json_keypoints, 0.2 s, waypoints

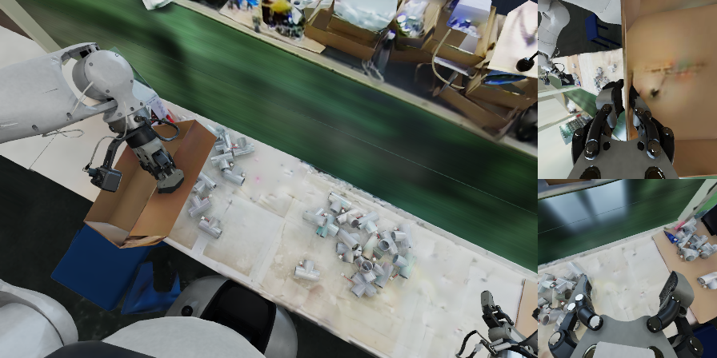R 398 -557 207, 75 -29 -59, -36 -93 1, 121. L 300 263 327, -42 -56 -72, -2 80 -60, 6. Camera 245 -6 916, 27 13 -95, 44 -90 0
{"right": {"points": [308.0, -521.2, 277.8, 423.5, -491.1, 206.5, 372.7, -622.2, 207.4]}, "left": {"points": [350.4, 329.5, 412.9, 299.3, 273.2, 319.2, 299.9, 252.5, 334.9]}}

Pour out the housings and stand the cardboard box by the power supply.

{"right": {"points": [307.9, -521.4, 277.7, 423.4, -491.2, 206.4, 372.6, -622.3, 207.2]}, "left": {"points": [345.2, 349.4, 404.1, 292.3, 298.2, 308.8, 292.5, 281.4, 319.8]}}
